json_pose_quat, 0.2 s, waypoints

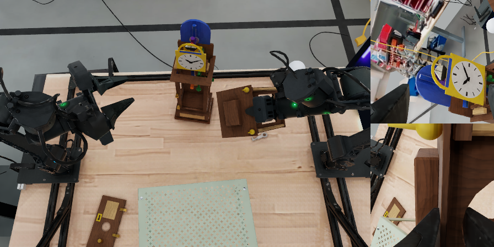R 37 -144 353, 23 71 -66, 37 -69 -62, 13. L 32 144 476, 52 -83 -18, -44 -8 -89, 48. Camera -287 1 1009, 41 3 -91, -1 -100 -4
{"right": {"position": [0.037, -0.144, 0.353], "rotation": [0.370, -0.902, -0.131, -0.179], "gripper": 0.013}, "left": {"position": [0.032, 0.144, 0.476], "rotation": [0.042, -0.364, 0.677, -0.638], "gripper": 0.048}}

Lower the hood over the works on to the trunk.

{"right": {"position": [0.028, -0.126, 0.360], "rotation": [0.395, -0.897, -0.082, -0.180], "gripper": 0.000}, "left": {"position": [0.022, 0.135, 0.441], "rotation": [0.082, -0.364, 0.703, -0.606], "gripper": 0.049}}
